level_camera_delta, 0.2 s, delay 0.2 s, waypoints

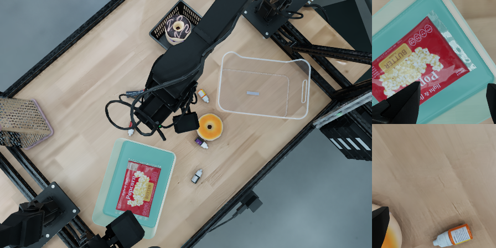R -9 605 119, 3 100 3, -22 -2 98, 79. L -166 526 -216, 9 100 -2, -80 6 -60, 41. Camera 699, 1 100 8, 100 -1 0

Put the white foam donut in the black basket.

R568517415500470500501 L500501499500500500501
